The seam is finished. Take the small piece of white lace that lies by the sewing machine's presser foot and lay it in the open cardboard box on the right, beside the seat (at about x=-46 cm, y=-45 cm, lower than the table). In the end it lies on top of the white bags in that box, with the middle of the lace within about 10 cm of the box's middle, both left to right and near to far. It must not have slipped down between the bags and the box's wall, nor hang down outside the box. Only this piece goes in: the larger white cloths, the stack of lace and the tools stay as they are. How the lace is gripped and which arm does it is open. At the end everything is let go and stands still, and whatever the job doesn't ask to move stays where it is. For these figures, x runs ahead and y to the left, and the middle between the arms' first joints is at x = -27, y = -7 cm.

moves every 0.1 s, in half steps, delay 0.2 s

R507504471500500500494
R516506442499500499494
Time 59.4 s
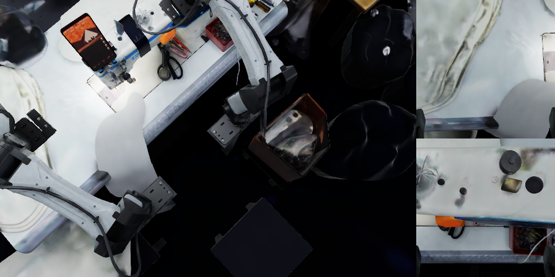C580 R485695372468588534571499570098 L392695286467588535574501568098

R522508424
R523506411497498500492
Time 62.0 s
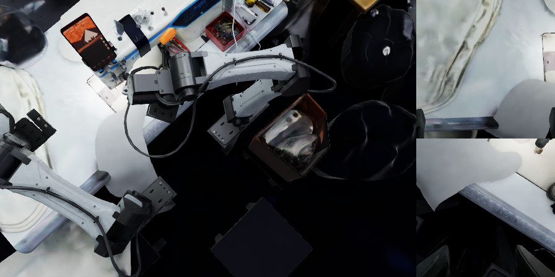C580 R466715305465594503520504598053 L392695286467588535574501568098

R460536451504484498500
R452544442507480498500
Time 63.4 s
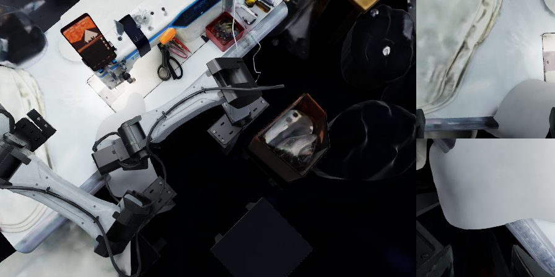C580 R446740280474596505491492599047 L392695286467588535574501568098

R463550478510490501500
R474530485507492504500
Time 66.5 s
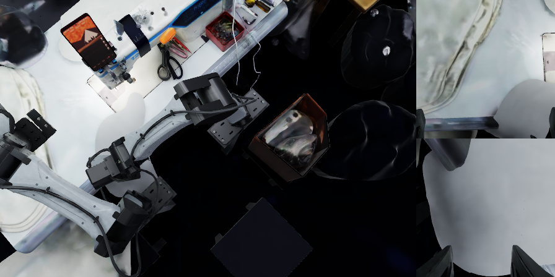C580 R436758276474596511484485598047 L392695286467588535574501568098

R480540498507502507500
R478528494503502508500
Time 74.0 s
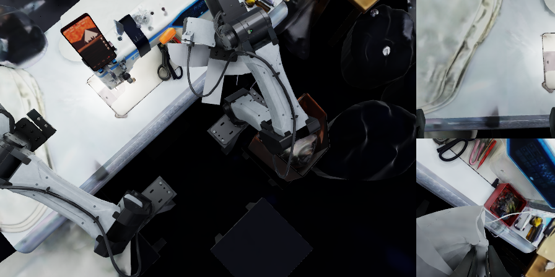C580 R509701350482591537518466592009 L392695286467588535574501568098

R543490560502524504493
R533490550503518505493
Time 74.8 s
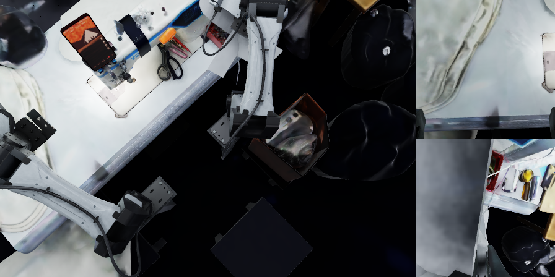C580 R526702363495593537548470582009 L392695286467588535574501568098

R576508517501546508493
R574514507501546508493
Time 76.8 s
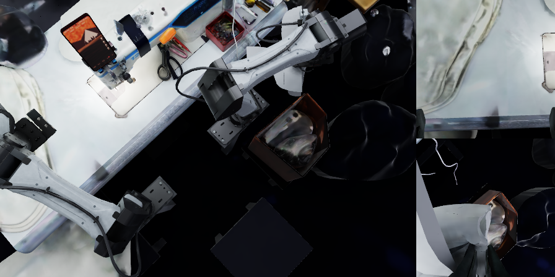C580 R570723343512596524599489497009 L392695286467588535574501568098

R523544475506532511493
R520544475506532511493
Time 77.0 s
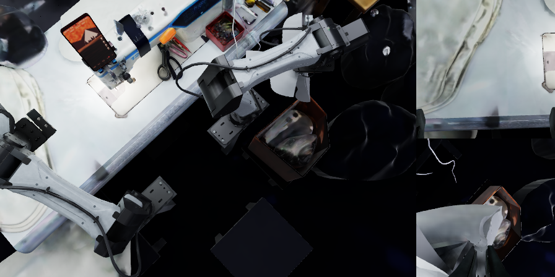C580 R572726340512596524599490489009 L392695286467588535574501568098

R519538479508528509493
R516538476506528511493
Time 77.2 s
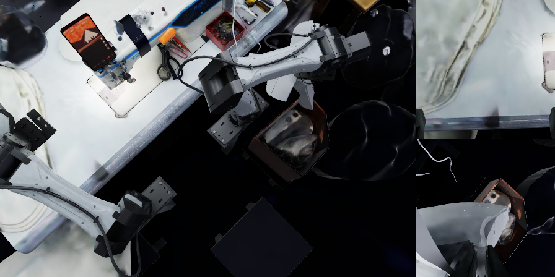C580 R574729337512597523598492482009 L392695286467588535574501568098

R513536479505524510493
R508526491506516508493
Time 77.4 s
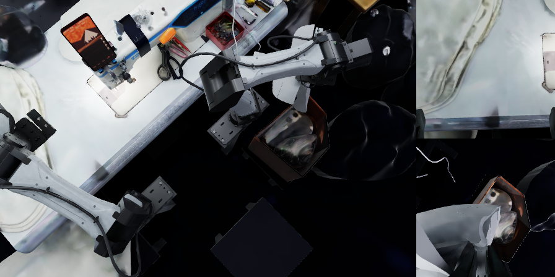C580 R576732334512597522596494474009 L392695286467588535574501568098

R505522494505514507493
R502520494505514507493
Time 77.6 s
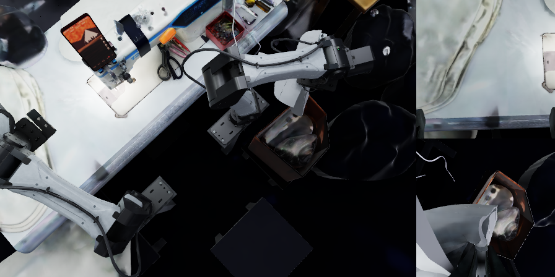C580 R577734333512597522595495470009 L392695286467588535574501568098

R500522494506514508493
R498522493506514508493
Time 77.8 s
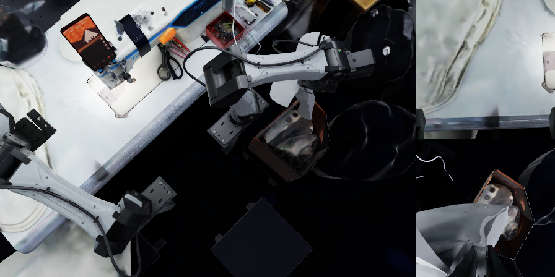C580 R578735332512597522595495468009 L392695286467588535574501568098

R500522494506514508493
R500522494506514508493
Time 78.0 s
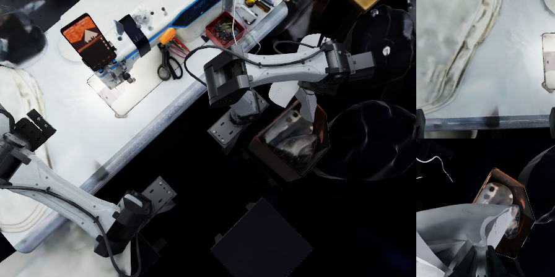C580 R578736331512597522594496465009 L392695286467588535574501568098

R498520496505512507493
R497516500505508507493
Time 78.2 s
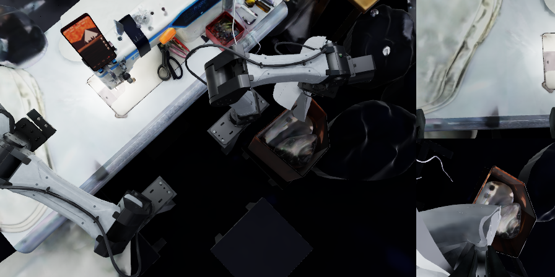C580 R578737330512597522593497463009 L392695286467588535574501568098

R495510503505506507493
R495510503505506507493
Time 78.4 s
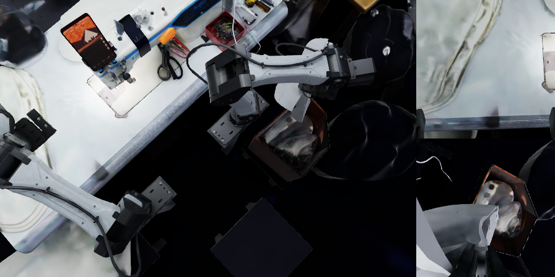C580 R579738330512597522592497462009 L392695286467588535574501568098

R493508505505506507493
R493508505506506505493
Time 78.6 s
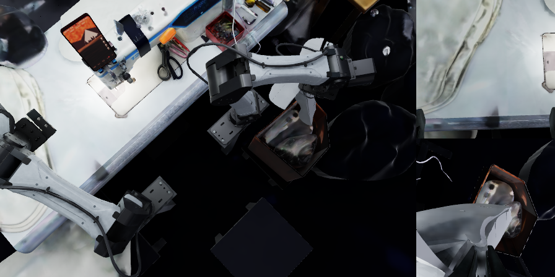C580 R579738330512597522592497462009 L392695286467588535574501568098

R493508505504504504493
R495506503
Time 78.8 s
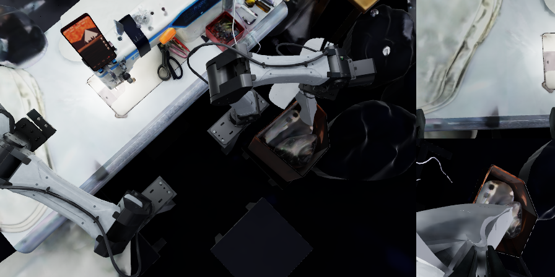C580 R579738330512597523592498460009 L392695286467588535574501568098

hold
hold
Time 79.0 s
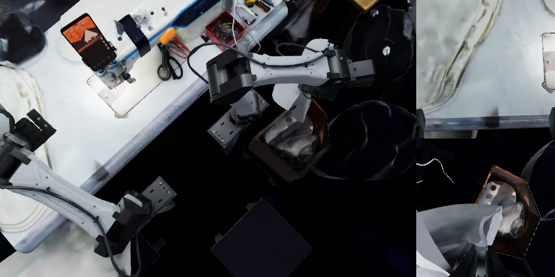C580 R578739330511597523591500459009 L392695286467588535574501568098

hold
hold
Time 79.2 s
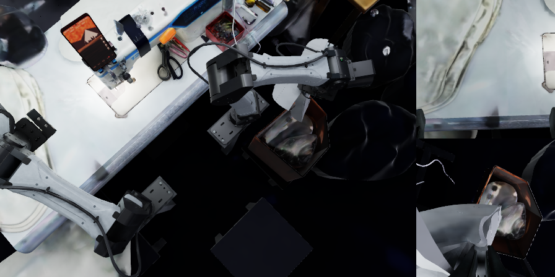C580 R578739330511597524591500459009 L392695286467588535574501568098

hold
hold
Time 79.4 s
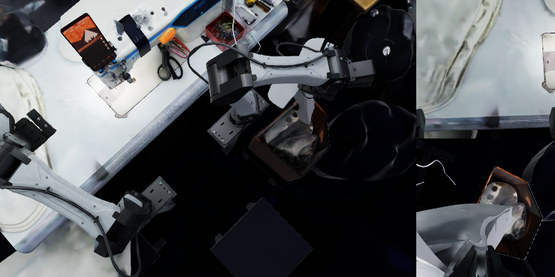C580 R578739330511597524591500459009 L392695286467588535574501568098

hold
hold
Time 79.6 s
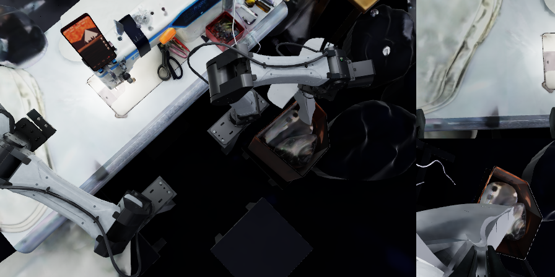C580 R578739330511597524591500459009 L392695286467588535574501568098

hold
hold
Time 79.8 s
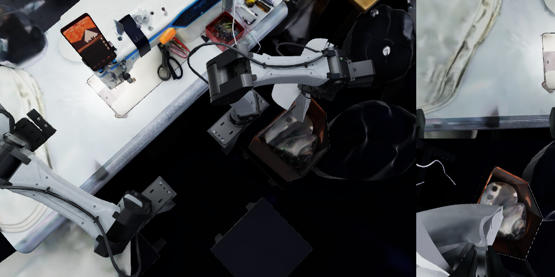C580 R578739330511597524591500459009 L392695286467588535574501568098

hold
hold
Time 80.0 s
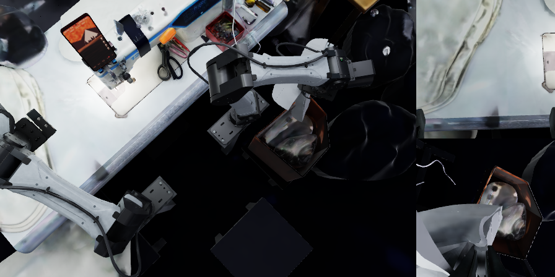C580 R578739330511597524591500459009 L392695286467588535574501568098

hold
hold
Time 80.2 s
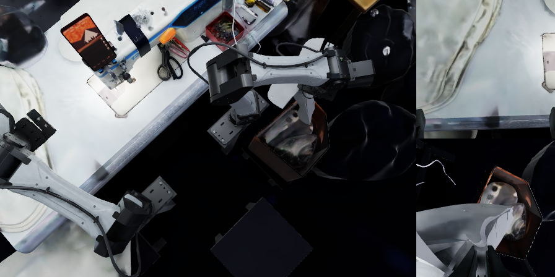C580 R578739330511597524591500459009 L392695286467588535574501568098

hold
hold
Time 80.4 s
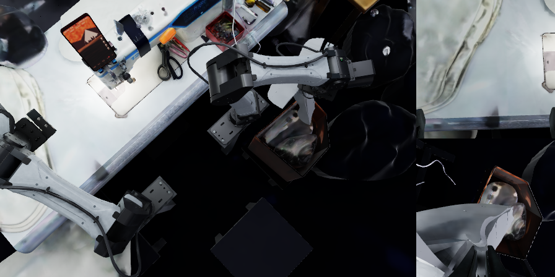C580 R578739330511597524591500459009 L392695286467588535574501568098

hold
hold
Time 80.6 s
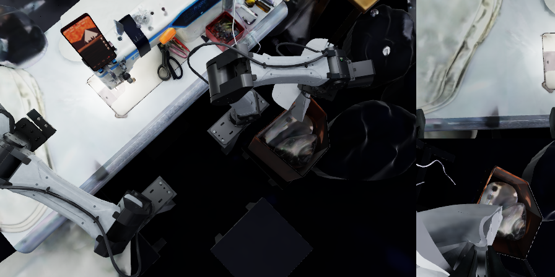C580 R578739330511597524591500459009 L392695286467588535574501568098

hold
hold
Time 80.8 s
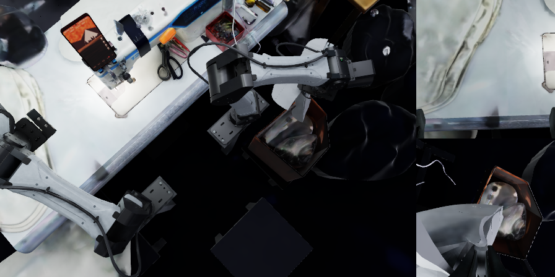C580 R578739330511597524591500459009 L392695286467588535574501568098

hold
hold
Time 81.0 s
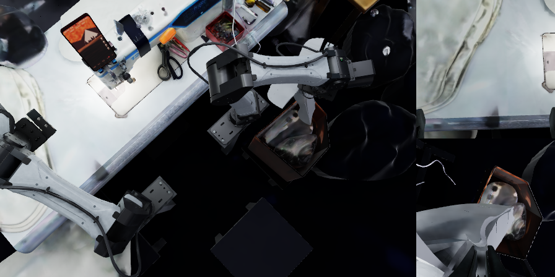C580 R578739330511597524591500459009 L392695286467588535574501568098

hold
hold
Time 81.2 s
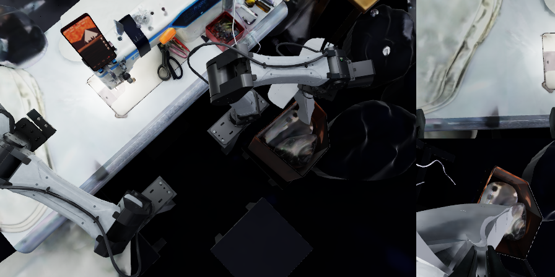C580 R578739330511597524591500459009 L392695286467588535574501568098

hold
hold
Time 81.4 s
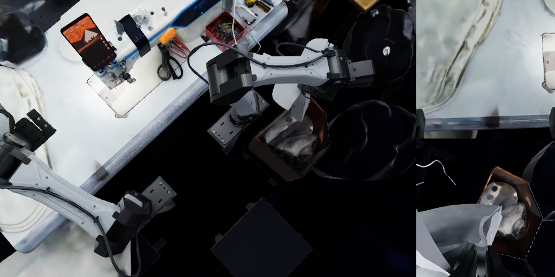C580 R578739330511597524591500459009 L392695286467588535574501568098

hold
hold
